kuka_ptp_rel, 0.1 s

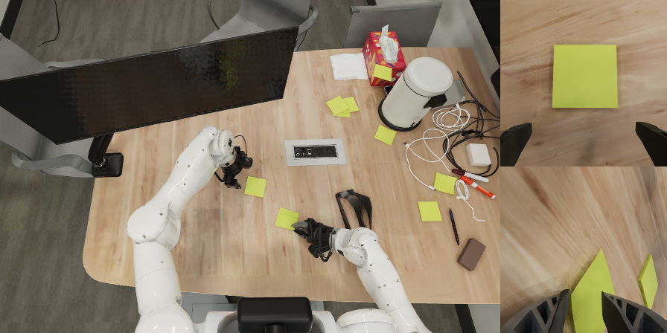R joints -107 -46 82 -107 -48 -39 31, 344 -136 26, 36 71 -61, 45 44 78, 24. L joints 21 -70 -16 -52 1 15 -78, 521 68 80, -7 -32 -95, -98 22 0, 79. Camera 67 49 1164, 42 -1 -91, 0 -100 1

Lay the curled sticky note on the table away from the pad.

R: PTP_REL {A1 -0.06, A2 -0.01, A3 -0.02, A4 0.03, A5 -0.08, A6 0.00, A7 -0.05}
R: GRIP(24.0)
L: GRIP(79.6)
